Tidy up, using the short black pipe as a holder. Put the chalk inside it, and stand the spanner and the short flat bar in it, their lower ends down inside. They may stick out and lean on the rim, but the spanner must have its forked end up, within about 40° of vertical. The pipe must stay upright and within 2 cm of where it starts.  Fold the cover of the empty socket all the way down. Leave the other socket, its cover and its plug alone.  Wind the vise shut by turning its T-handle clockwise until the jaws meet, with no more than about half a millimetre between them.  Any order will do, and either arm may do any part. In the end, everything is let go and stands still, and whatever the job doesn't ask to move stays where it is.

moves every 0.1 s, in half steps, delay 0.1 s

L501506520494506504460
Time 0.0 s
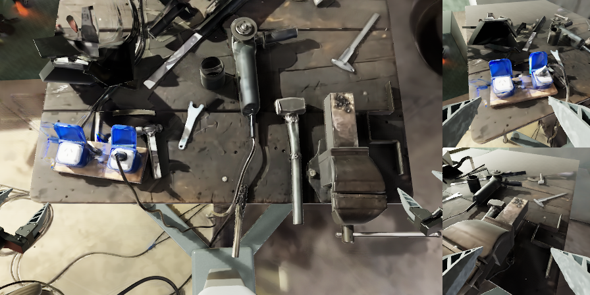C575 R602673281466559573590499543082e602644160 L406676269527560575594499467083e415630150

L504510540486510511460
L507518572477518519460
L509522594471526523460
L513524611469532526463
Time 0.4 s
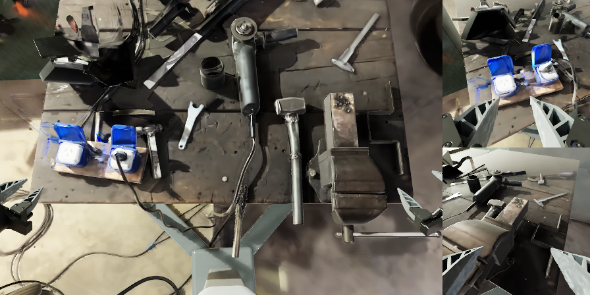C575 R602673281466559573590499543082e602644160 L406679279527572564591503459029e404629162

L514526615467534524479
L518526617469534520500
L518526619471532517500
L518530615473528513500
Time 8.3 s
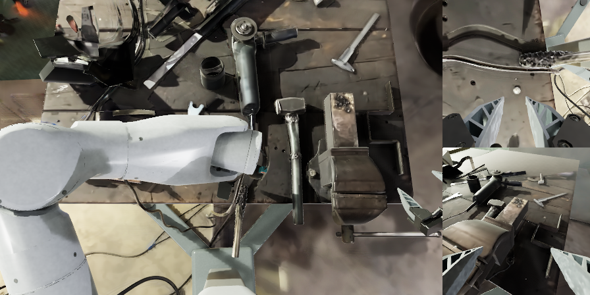C575 R602673281466559573590499543082e602644160 L506710288500600501480501402027e442605272

L494562496e529512511
L490548498
L494534496
L498520496
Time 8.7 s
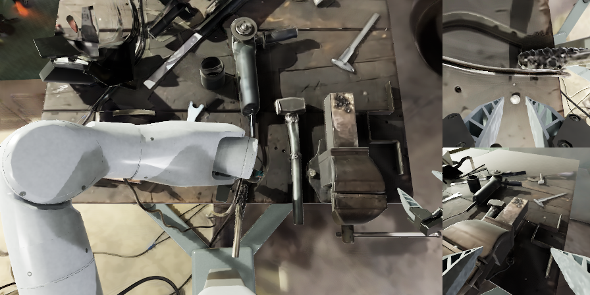C575 R602673281466559573590499543082e602644160 L505720288500600501479501402027e446607273

L498514496e524486499
L500510500e528478497
L494506506
L494506504
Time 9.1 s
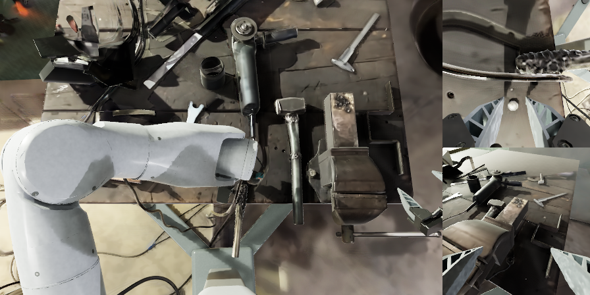C575 R602673281466559573590499543082e602644160 L506722287501600500479500402027e449606274

L494506502
L494506500
L494506500
L494506500
L494506500
L494506500
L494506500
L494506500
L494506500
L494506500
L494506500
L494506500
L494504500500500502482
L494500500500500502482
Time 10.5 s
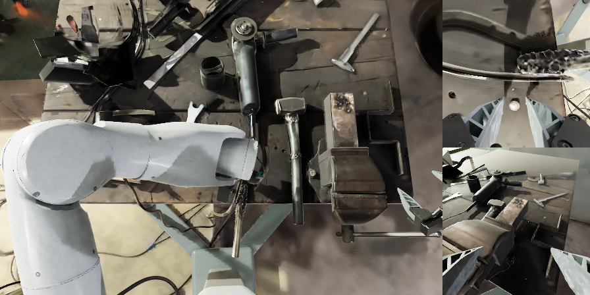C575 R602673281466559573590499543082e602644160 L506722288501600500479501402023e449606273

L494500496498500502490
L498500496e508492498
L498502498e508492498
hold
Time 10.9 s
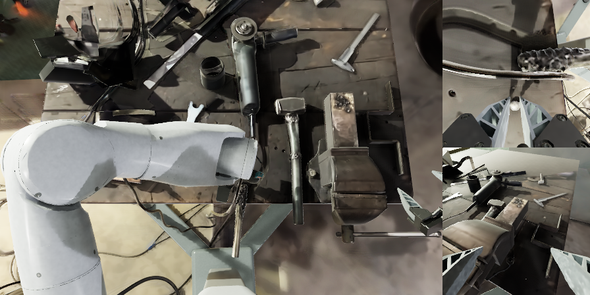C575 R602673281466559573590499543082e602644160 L505722288500600500479500402012e450605273

hold
hold
L498480498
L498458498
L498436532506516500500
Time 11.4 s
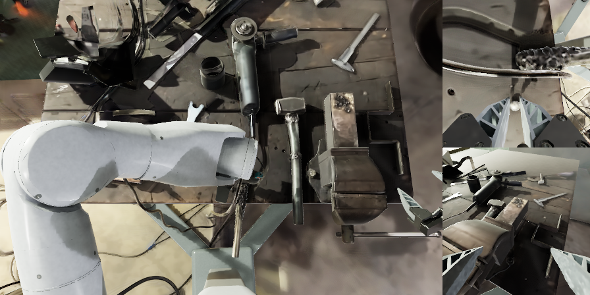C575 R602673281466559573590499543082e602644160 L505720287499600499479499402012e450603272

L495428566510532500500
L489434601514546501500
L487446615516554503500
L484454621516556507500
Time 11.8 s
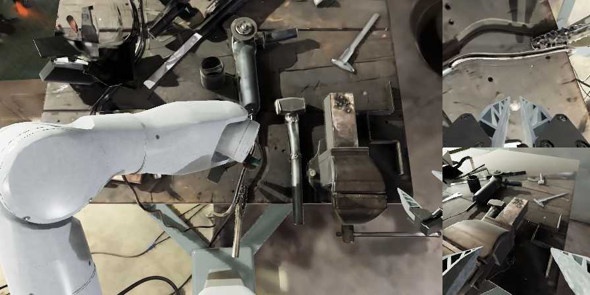C575 R602673281466559573590499543082e602644160 L504708301500600505453505412012e452595269

L484458621516556507500
L484464623516556509500
L484468621517558511500
L486478619515558513500
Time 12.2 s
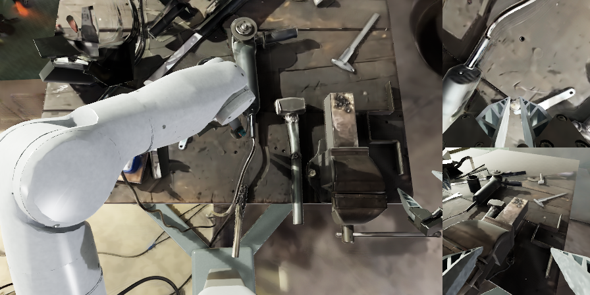C575 R602673281466559573590499543082e602644160 L500700325499599517420509441012e456594268

L486484621515558513500e515542521
L487490615513554513500e515550525
L489496605511548512500
L494502576508536510500
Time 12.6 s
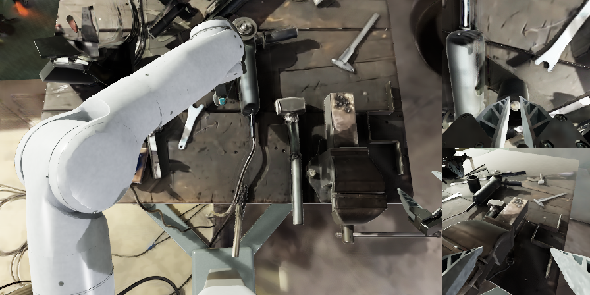C575 R602673281466559573590499543082e602644160 L497697349498596527402504480012e460601272

L495504552506524508500
L501504524504512504500
L500502508
hold
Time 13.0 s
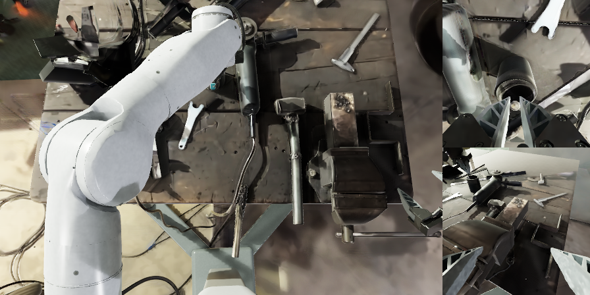C575 R602673281466559573590499543082e602644160 L496697358498595531400500494012e463607274

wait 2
L498518508
L495536514
L495550516
L499554514
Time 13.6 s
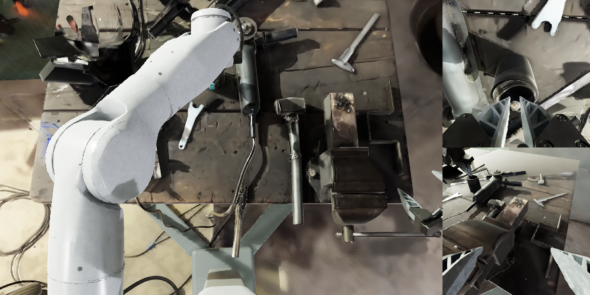C575 R602673281466559573590499543082e602644160 L495702360498595532400500494012e464610275

L501550514
L501548512
L500536510
L500526506
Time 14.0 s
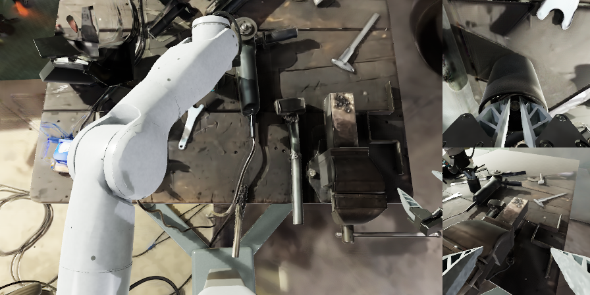C575 R602673281466559573590499543082e602644160 L495711363498595531400500494012e466619277

L500512504
L502504502
hold
hold
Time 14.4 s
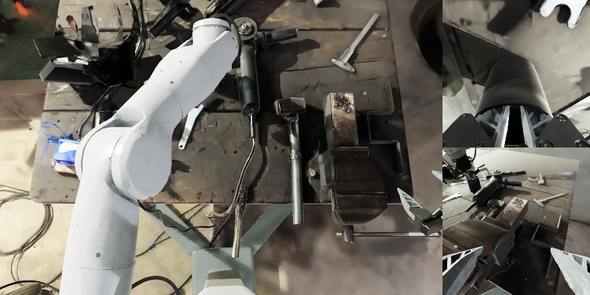C575 R602673281466559573590499543082e602644160 L495714364498595531400500494012e467622277

L500500500500500500505
L500500500500500500505
hold
hold
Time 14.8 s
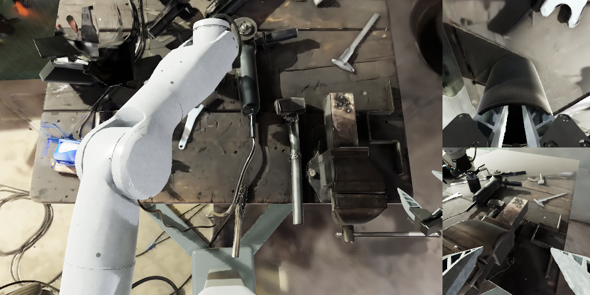C575 R602673281466559573590499543082e602644160 L495714364498595531400500494015e467622277

hold
hold
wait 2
L500484494
L500468490
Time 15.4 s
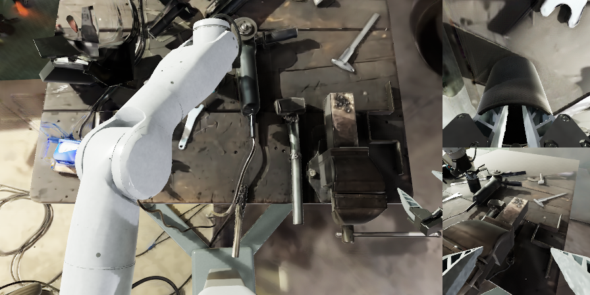C575 R602673281466559573590499543082e602644160 L495714363498595531400500495015e467621277

L500452490
L499446488
L499442484
L499436484
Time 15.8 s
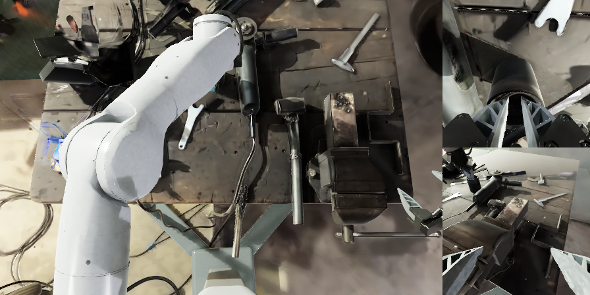C575 R602673281466559573590499543082e602644160 L495706360498595531400500495015e465613276

L499444488
L500456492
L500478496
L500490500
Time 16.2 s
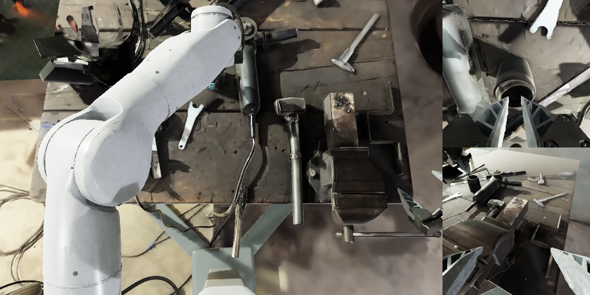C575 R602673281466559573590499543082e602644160 L495697358498595531400500495015e463606274

hold
hold
L489494479494506500527
L478492457488512503527
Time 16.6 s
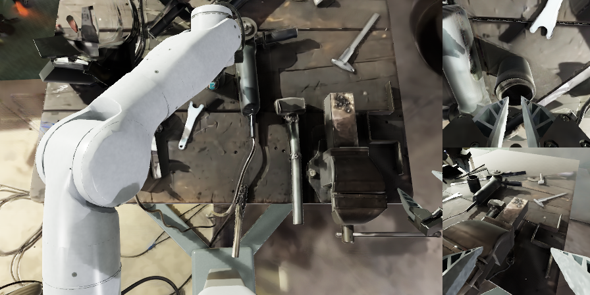C575 R602673281466559573590499543082e602644160 L495696357498595530400500496021e461605273

L461506430482522503515
L452524410478530503500
L447546406478530501500
L454558416480526501500
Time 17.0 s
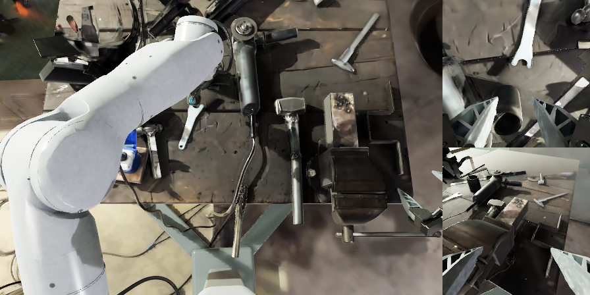C575 R602673281466559573590499543082e602644160 L488699343501598518401498513042e453599271

L467552438484518501500
L480542457488510499500
L489524479494504498500
L494512490
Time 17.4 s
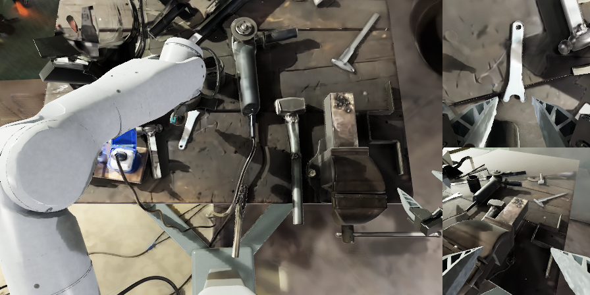C575 R602673281466559573590499543082e602644160 L482708332502600509403500525042e446600270

hold
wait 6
L500516502500502500500
L500534504
L502550504500504500500
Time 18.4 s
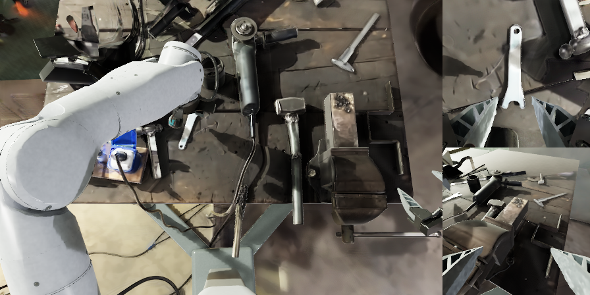C575 R602673281466559573590499543082e602644160 L482711331502600508403500526042e446602271

L502556504
L502544502
L502530502
L502514504
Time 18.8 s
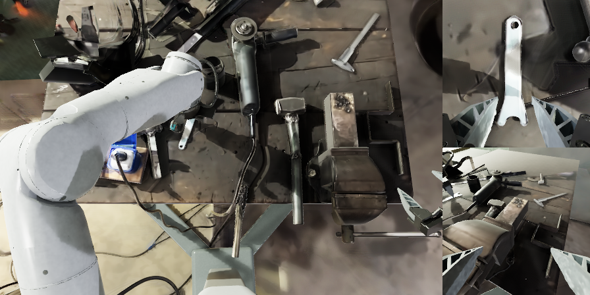C575 R602673281466559573590499543082e602644160 L482720332503600508404500527042e447607274

L502510502
L502506504
L502506504
L502502504
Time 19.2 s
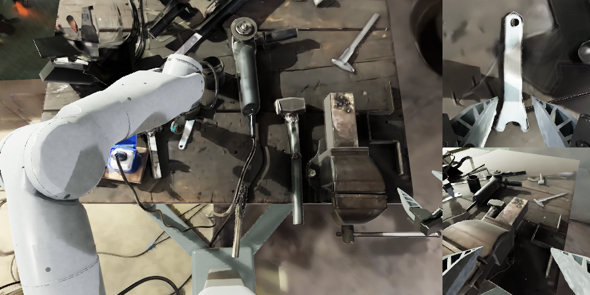C575 R602673281466559573590499543082e602644160 L482722332503600508404500527042e447609274

hold
hold
hold
L502502500500502500467
L502502500500502500467
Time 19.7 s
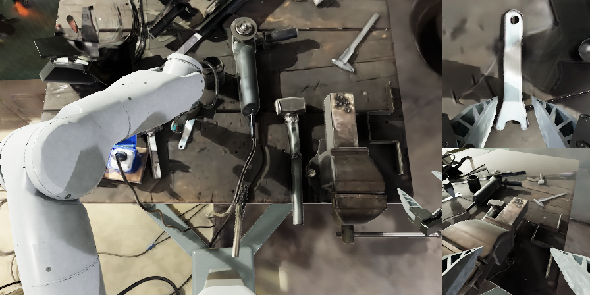C575 R602673281466559573590499543082e602644160 L482722332503600508404501528036e447609274

L498502500500500502480
L498502498500500502480
L498502498500500502480
hold
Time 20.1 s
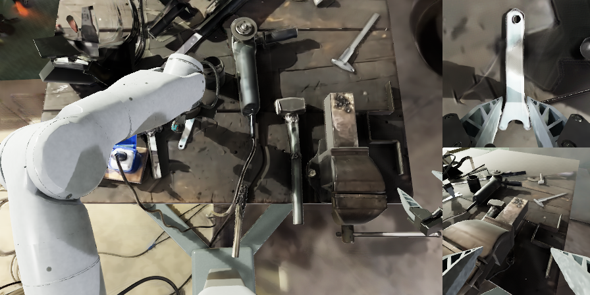C575 R602673281466559573590499543082e602644160 L482722332503600509404500528030e447609274

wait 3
L498482498
L500462498
L507426516514500495490
L512402533528500491490
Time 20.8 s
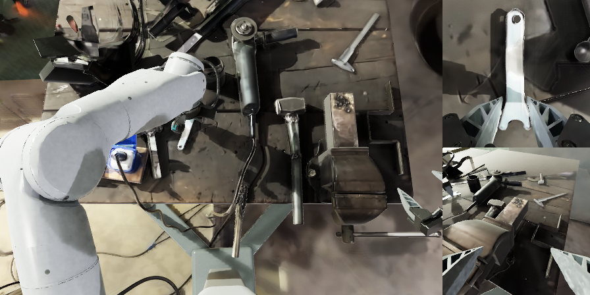C575 R602673281466559573590499543082e602644160 L482718332502600509404500528030e446606273

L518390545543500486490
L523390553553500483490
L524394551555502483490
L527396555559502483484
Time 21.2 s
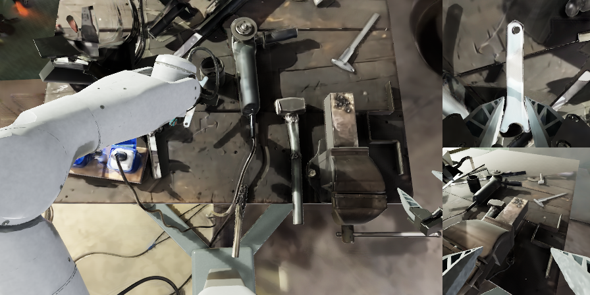C575 R602673281466559573590499543082e602644160 L486698342512591540404500528018e439595266

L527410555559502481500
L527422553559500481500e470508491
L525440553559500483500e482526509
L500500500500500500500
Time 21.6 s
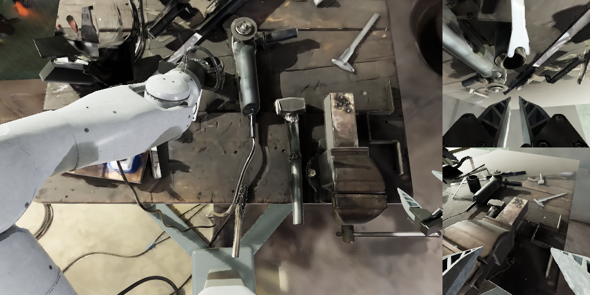C575 R602673281466559573590499543082e602644160 L492680355522561576404499529010e433592262

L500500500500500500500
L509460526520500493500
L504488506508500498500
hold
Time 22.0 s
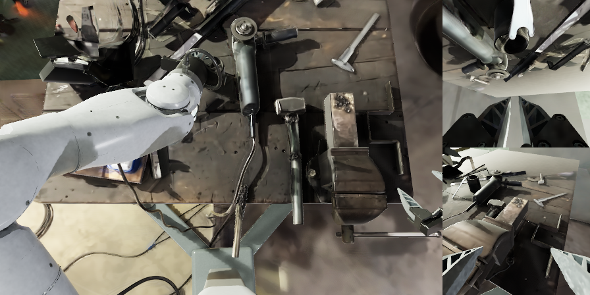C575 R602673281466559573590499543082e602644160 L493678357524556579404499529010e433594263

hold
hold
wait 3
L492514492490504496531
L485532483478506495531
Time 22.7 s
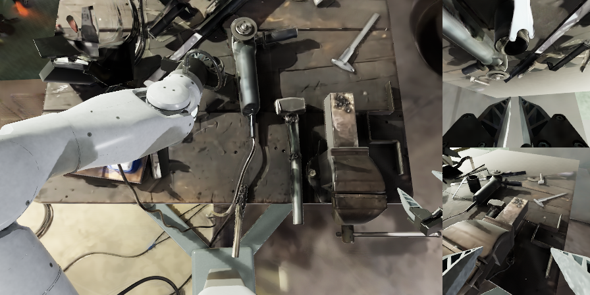C575 R602673281466559573590499543082e602644160 L493679356525558578405500530015e432594263

L469554471462510492518
L464570462451514488500
L454576462449512488500
L458576464451514488500
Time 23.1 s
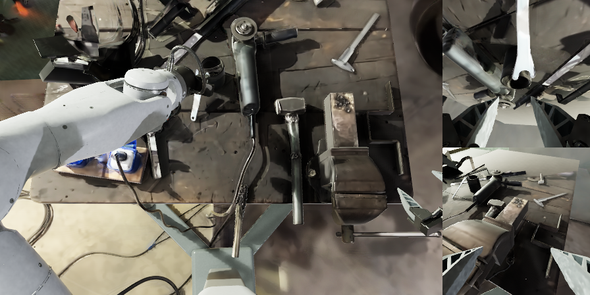C575 R602673281466559573590499543082e602644160 L488691348535576555409515538039e427596262

L469558475464510492500
L473542485476504495500
L490520492488502497500
L494508500
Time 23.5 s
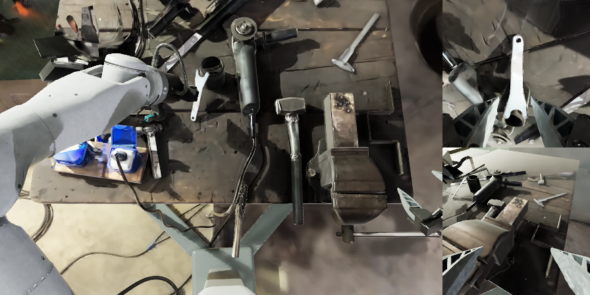C575 R602673281466559573590499543082e602644160 L483701342543584533412529538039e425601263

hold
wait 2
L510520508502502502500
L517538513504504502500
L521542513
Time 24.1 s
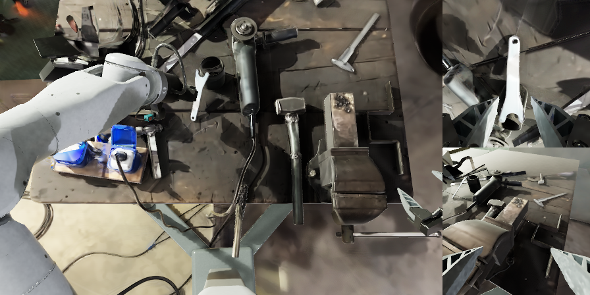C575 R602673281466559573590499543082e602644160 L483704344542584533412529539039e426603265

L519536513502502502500
L519528513
L516524509
L508514506
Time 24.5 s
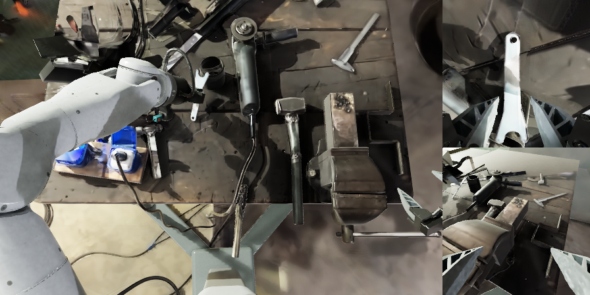C575 R602673281466559573590499543082e602644160 L486711346542584534413527540039e430608268

L504504504
L502498504
L504498502
hold
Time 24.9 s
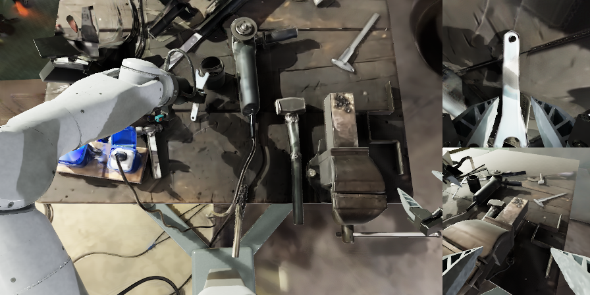C575 R602673281466559573590499543082e602644160 L487712346542584534413527540039e430609269

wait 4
L502500500
L506498498
L504498498
hold
hold
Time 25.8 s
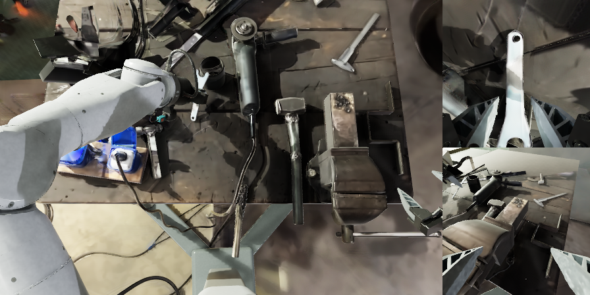C575 R602673281466559573590499543082e602644160 L488712346542584534413527540039e431609269

hold
L500498502500500500469
L500498502500500500469
L500498500500500500481
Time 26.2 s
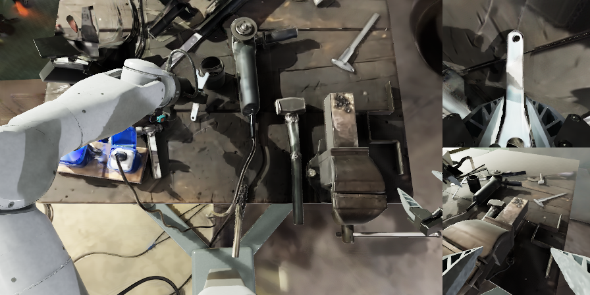C575 R602673281466559573590499543082e602644160 L488712346542584534413527540025e431609269

L500500500500500500485
L500500500500500500485
L500500500500500500485
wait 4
L496486498
L494470494
